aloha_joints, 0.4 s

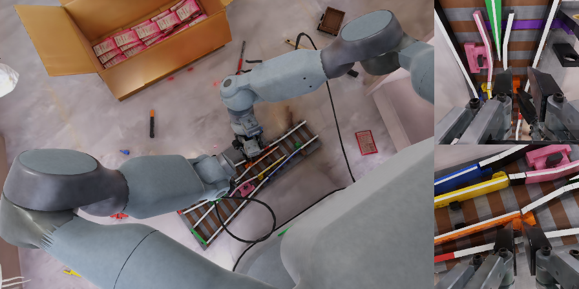R joints -11 79 -76 55 -9 34 -62, 266 -10 36, -50 11 -86, 20 98 1, 10. L joints -17 -60 116 -107 114 -24 12, 253 90 102, 1 -24 -97, 100 5 0, 16. Camera 151 199 1089, 21 -14 -97, -55 -84 0
[-0.302, -1.048, 2.025, -1.867, 1.983, -0.420, 0.205, 0.16, -0.184, 1.373, -1.329, 0.966, -0.154, 0.595, -1.083, 0.10]

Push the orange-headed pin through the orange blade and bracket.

[-0.302, -1.048, 2.025, -1.867, 1.983, -0.420, 0.205, 0.16, -0.184, 1.373, -1.330, 0.966, -0.154, 0.594, -1.081, 0.25]
